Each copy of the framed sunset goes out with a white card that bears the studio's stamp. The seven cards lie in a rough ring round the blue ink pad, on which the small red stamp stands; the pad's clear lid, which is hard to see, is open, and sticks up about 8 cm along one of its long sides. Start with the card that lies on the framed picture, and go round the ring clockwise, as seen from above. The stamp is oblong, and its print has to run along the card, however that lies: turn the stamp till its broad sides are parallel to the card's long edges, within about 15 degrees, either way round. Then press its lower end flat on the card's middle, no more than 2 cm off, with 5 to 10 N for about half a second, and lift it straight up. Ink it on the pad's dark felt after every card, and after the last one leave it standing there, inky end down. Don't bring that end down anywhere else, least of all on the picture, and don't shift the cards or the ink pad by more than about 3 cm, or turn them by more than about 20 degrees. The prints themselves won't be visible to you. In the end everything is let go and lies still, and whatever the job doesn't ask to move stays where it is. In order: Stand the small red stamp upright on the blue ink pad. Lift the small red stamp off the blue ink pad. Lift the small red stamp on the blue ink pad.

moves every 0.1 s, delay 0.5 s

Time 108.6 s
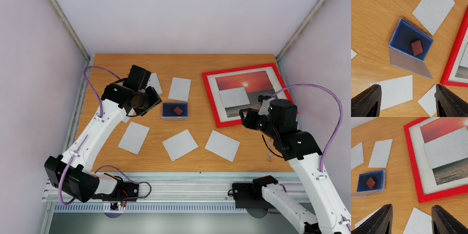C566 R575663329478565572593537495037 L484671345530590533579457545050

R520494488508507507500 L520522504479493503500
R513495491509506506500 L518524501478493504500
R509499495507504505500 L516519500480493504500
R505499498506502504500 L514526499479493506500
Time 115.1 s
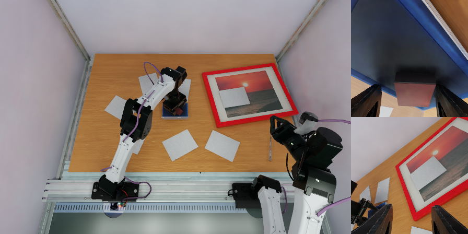C566 R595653319491545589581555481037 L507717356517596480570503572050

L500502505
L500502504
L499501503
L499501503
L499501503
L499501503
L499501503
L499501503
L499501503
L499501503
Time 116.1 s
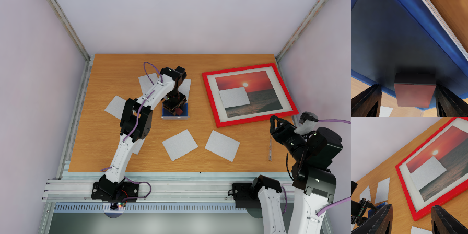C566 R595653319491545589581555481037 L507717356518596479570502572050

L499501503
L501501505501501500475
L502501507501501500475
L502501506501501501484
L501501504500501501494
L499501502499501502494
L499501501499501502494
L499501501499501502504
L498501500
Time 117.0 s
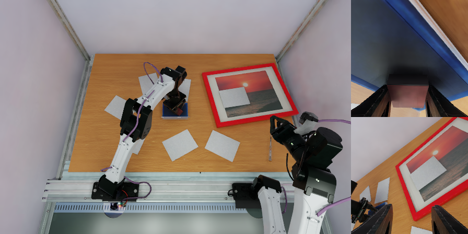C566 R595653319491545589581555481037 L508717358519596481570500572031

L498478500
L498455500
L497452500503509501500
L492461494505516502500
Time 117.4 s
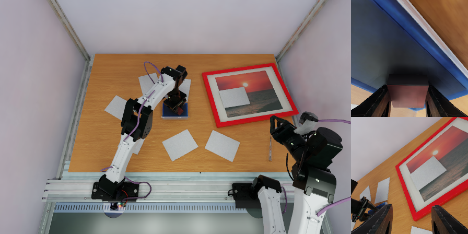C566 R595653319491545589581555481037 L509717358519596481570500572031

L485480484503523505500
L486483486505527505500
L490474492509530503500
L492468495511531502500
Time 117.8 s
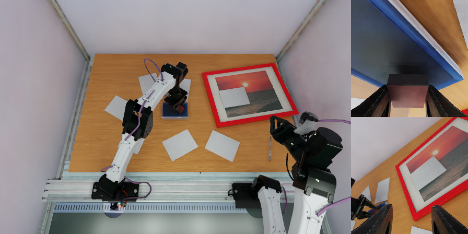C566 R595653319491545589581555481037 L511708363522597486570494571031

L492467495511532502500
L493468494511533502500
L494469495511533502500
L494470495510533502500
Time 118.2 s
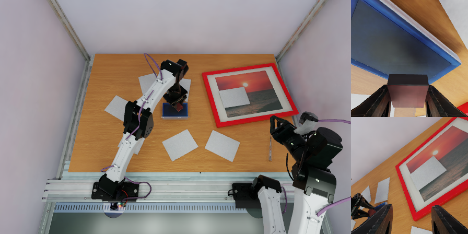C566 R595653319491545589581555481037 L507709360515597483583496556031

L494472495509533503500
L493476494508533504500
L493476495508533504500
L493474496509533504500
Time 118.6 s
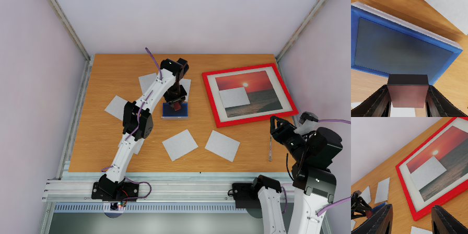C566 R595653319491545589581555481037 L506705360511599487595493532031

L493474495508533504500
L492474495508533505500
L494476496507534505500
L493478495506534505500
